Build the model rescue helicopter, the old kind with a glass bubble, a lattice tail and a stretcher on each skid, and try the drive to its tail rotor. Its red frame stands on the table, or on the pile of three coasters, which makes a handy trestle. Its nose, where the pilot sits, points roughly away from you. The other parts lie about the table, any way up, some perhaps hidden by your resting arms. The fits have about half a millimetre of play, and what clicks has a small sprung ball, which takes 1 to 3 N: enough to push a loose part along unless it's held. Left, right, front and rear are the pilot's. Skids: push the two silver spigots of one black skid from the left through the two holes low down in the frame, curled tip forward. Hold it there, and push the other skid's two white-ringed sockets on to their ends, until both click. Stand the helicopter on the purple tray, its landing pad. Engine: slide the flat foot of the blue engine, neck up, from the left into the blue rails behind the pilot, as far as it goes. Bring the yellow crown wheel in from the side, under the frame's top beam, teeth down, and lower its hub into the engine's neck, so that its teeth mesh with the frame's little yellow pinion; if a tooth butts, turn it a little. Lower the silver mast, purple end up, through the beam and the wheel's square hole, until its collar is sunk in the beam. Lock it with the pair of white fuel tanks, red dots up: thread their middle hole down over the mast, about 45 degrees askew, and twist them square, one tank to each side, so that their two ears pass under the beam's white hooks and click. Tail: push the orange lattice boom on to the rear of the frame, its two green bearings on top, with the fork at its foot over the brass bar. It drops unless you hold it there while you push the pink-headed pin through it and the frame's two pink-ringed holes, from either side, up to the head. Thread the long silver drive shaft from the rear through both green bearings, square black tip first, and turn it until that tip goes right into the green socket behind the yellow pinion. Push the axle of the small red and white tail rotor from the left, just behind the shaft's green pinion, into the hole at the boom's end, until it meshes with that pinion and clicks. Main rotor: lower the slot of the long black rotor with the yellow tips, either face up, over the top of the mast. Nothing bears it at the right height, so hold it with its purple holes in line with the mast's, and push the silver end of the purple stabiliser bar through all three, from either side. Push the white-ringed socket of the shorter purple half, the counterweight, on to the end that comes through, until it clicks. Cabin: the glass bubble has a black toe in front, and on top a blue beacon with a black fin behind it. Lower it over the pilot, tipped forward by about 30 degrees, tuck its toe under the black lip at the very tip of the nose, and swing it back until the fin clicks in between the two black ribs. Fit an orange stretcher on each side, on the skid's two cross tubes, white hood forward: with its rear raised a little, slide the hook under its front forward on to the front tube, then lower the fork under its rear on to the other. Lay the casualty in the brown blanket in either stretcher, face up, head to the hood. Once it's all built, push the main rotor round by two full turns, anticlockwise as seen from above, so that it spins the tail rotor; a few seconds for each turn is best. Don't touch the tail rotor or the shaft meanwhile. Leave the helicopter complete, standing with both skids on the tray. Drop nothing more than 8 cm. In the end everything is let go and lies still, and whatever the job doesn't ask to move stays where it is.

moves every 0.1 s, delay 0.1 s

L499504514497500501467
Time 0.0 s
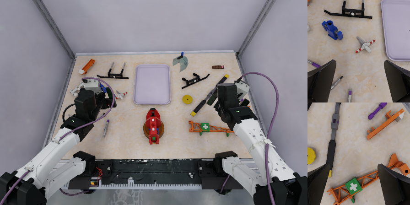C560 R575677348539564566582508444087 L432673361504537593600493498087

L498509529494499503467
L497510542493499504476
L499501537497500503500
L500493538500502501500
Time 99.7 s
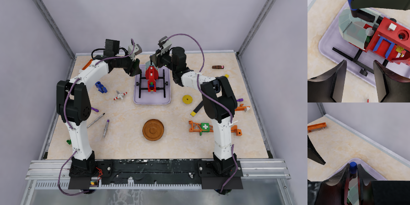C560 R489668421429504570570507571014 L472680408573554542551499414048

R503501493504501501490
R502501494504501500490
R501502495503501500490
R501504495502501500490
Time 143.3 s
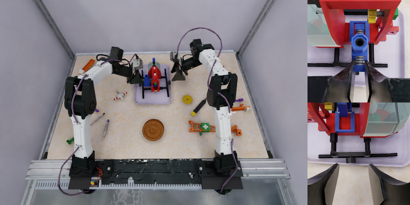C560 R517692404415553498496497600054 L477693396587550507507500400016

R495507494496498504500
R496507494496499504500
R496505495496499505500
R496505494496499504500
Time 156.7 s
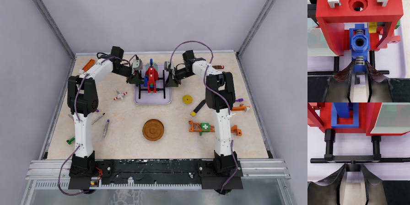C560 R509706399414551500500501600024 L477694396587549500499502400016

R498499501 L491500500498497500490
R498499501 L491500499498497500490
R498499501 L492500499498498502490
R498499501 L493500499499498503490
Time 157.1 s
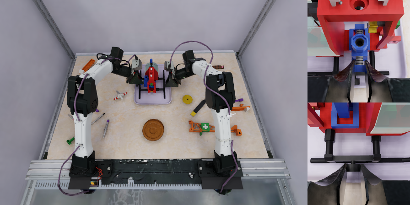C560 R509706399414551500500501600024 L477694396588547500500501400016

R498499501 L495499498499499503490
R498499501 L495499499
R498499501 L497499499
L499500499500499501490
L502500500
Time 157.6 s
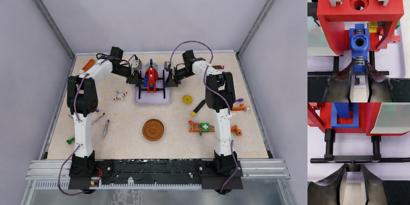C560 R509706399414551499500501600024 L476694396588548500500501400016

L505501500500500499490
L505500500500500499514
L504501500499500499505
L503501500
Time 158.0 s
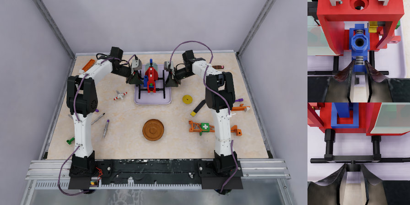C560 R509706399414551499500501600024 L476695395588548500501500400021

L503498503
L504498504
L503498504
L503498504
L504501504502500500500
L506504504
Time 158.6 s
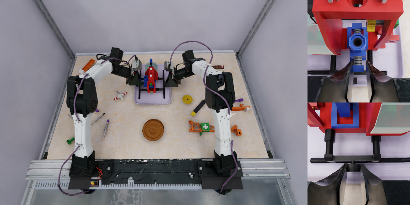C560 R509706399414551500500501600024 L476695395588548500501498400021

L507506503502500501500
L509509503502500502500
L512509502
L514508501
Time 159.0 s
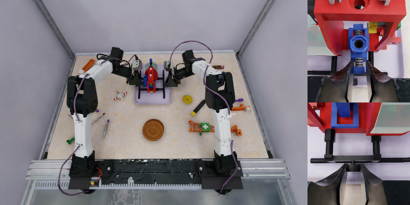C560 R509706399414551500501502600024 L477695396587549501502498400021

L515508501
L515508502
L515508502
L515508502
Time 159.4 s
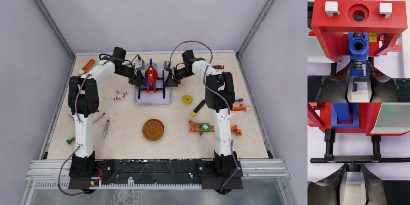C560 R509706399414551500501502600024 L480695396587549501502499400021

L514508502
L513508502
L511509502
L510509502
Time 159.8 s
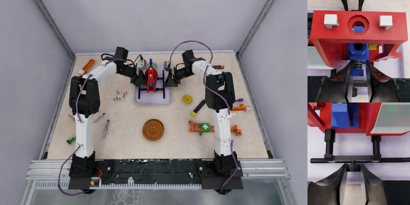C560 R509706399414551500501502600024 L482695396587550501502499400021

L508509502
L507509502
L503509503
L500509503
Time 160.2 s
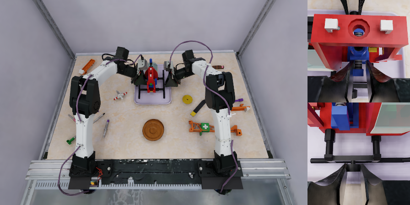C560 R509706399414551500500501600024 L483695396587550502503499400021

L497509504502500500500
L497509504
L497509503502500500508
L497509503501500500508
L498508503501500500506
L498506503
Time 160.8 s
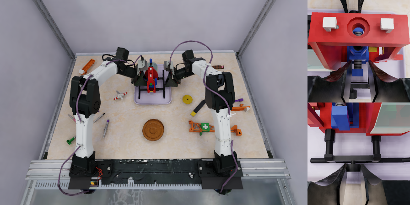C560 R509706399414551500500501600024 L483695395587550501503499400028

L498506503
L498507503
L499506501
L499506501
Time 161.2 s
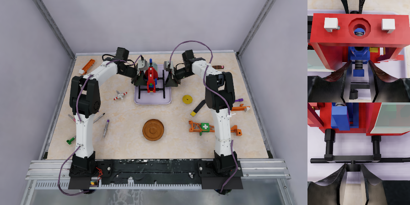C560 R509706399414551500500501600024 L483696396587549502503500400029

L499506500
L499503500
hold
hold
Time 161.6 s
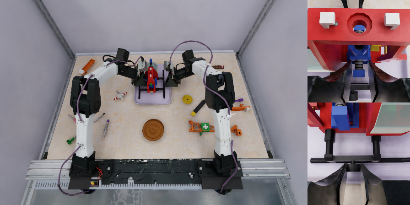C560 R509706399414551500500501600024 L483697396587550502502500400029

hold
L504499500501501500492
L508499499501501499492
L509499499501501499494
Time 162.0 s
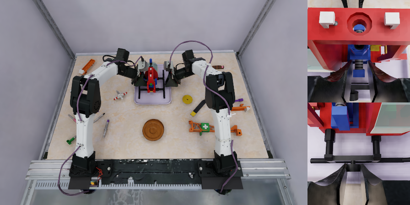C560 R509706399414551500500501600024 L483697396587550502502500400026

L508499499
L507499500
L507499500
L508499500500501500507
L508499500
L509499500
L506499501
L504499502500500500500
L501499502
L498499502
L498499502
L500499500500501500514
hold
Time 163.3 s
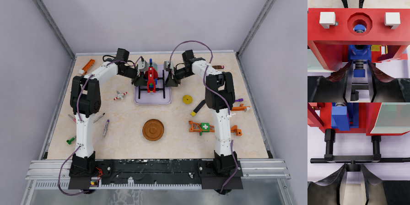C560 R509706399414551500500501600024 L483697396587549502502501400026

hold
L500497500500500499491
L500496500500500499491
L500496500500500499493
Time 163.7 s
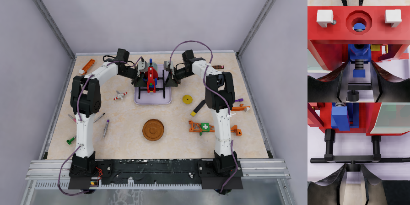C560 R509706399414551500500501600024 L483698396587550501501501400033

L501496500
L501497500
L501496500
L501496500
L501497500
L501497500
L501497500
L501497500
L501497500
L501497500
L500497500
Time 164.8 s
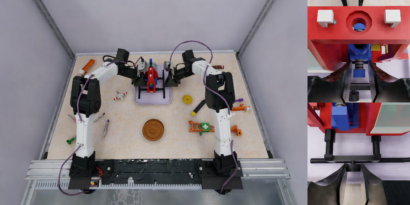C560 R509706399414551500500501600024 L483698396587549501501501400029

L500498500
L500498500
L500498500
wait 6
L504498499500500500492
L508497498499500500492
L509497499500500500494
L507497499
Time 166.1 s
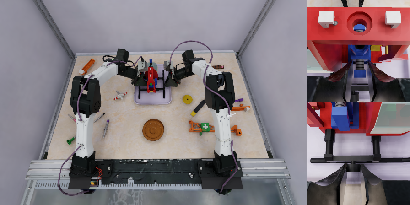C560 R509706399414551500500501600024 L483698396587549501502500400025

L507498500
L508498500
L508498500501501500506
L508498500
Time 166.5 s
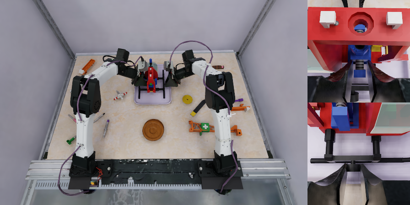C560 R509706399414551500500501600024 L483698396587549502502499400025

L509498500
L510498500
L507498501
L503498502501500501500
L502498502
L500498502
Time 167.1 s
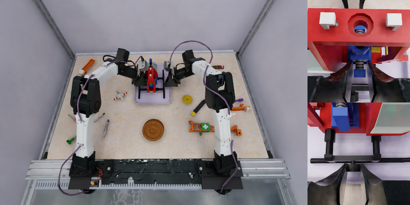C560 R508706399414551500500501600024 L483697396587549502502499400025

L497498501
L496499501
L497499501502501500514
L497499501
L498499500
L499499500501501500491
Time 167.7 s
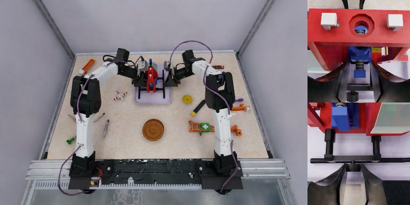C560 R508706399414551500500501600024 L483697396587549502502499400038

L499499500501501500490
L499499500501501500493
hold
hold
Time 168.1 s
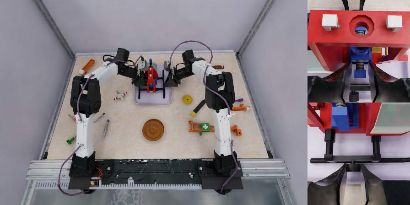C560 R508706399414551500500501600024 L483697396587549502502500400029

hold
hold
hold
hold
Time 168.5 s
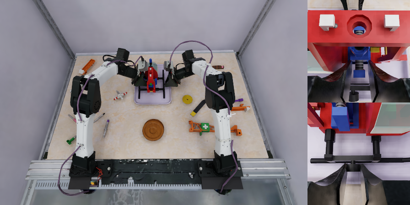C560 R508706399414551500500501600024 L483697396587549501501500400029

hold
L503500499500500500492
L508499498500501499492
L508500498500501499494
L507500499
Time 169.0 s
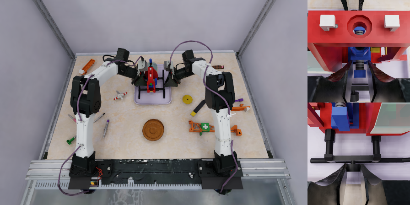C560 R508706399414551500500501600024 L483697396587549501501500400025

L506500500
L507500500
L507500500500500500506
L508500500
L508500500
L509500500
L509500500
L510500500
L510500500
L510500500
L507500501
L504500501
L501500502
L499500502
L496500502
L497500501
L499500500500500499514
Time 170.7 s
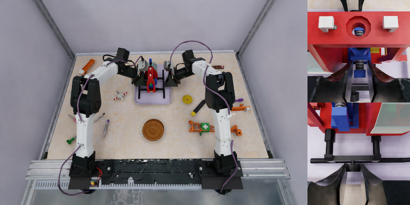C560 R508706399414551499500501600024 L483697396587549501501500400025

hold
hold
L499501500500499500491
L500501500500499500490
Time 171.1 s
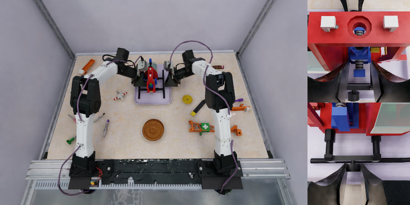C560 R508706399414551499500501600024 L483697396587549501501500400037

L500502500500499500493
hold
L499502500
hold
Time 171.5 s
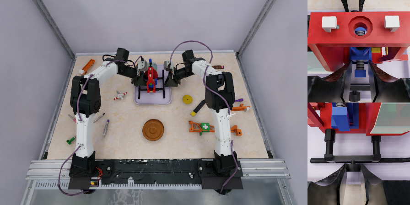C560 R508706399414551499500501600024 L483697396587549501501501400029

hold
hold
hold
hold
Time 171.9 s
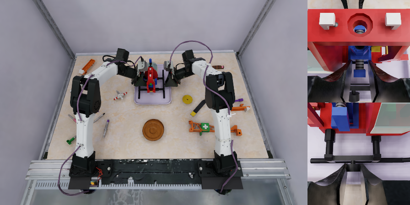C560 R508706399414551499500501600024 L483697396587549501501500400029

hold
L502499499500500500493
L504500498500501500493
L505500498500501500495
L506500498
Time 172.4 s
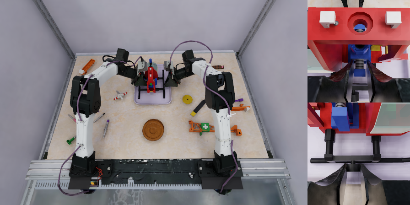C560 R508706399414551500500501600024 L483697396587549501502500400023

L506500499
L507500499
L507500499
L508500499
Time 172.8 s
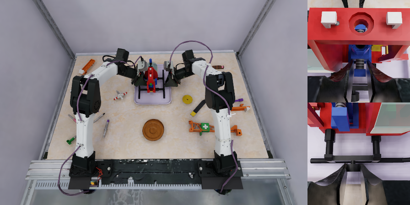C560 R508706399414551500500501600024 L483697396588548502502500400023

L508500499501501501508
L507501498501501501508
L507501498501501501506
L507501498
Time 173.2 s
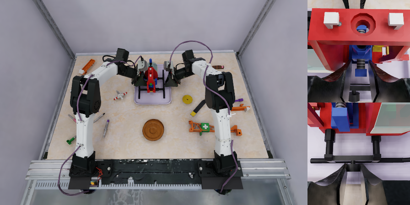C560 R508706399414551500500501600024 L483697397588548502502500400030

L507501497
L506501498
L503501499
hold
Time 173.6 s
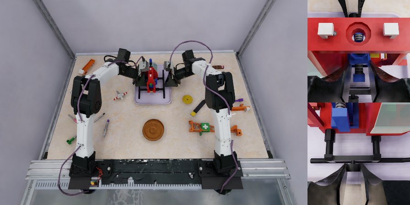C560 R508706399414551500500501600024 L485697396588548501501500400030

L498501502
L498501502
L498501502
hold
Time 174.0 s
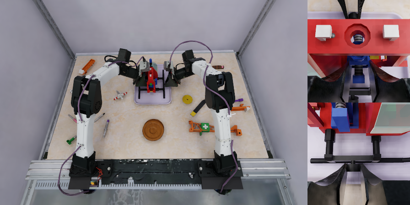C560 R508706399414551500500501600024 L485697396587549501501500400030

hold
L499500501500500499484
L499500501500500499484
L499500501500500500488
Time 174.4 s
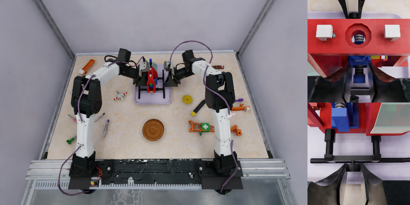C560 R508706399414551500500501600024 L485697396587549502501501400026

L500500499499500500490
L500500499499500500490
L500500499499500500490
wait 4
L501500499
L502500500
L503500500
L503500500
L504500500
L505500500
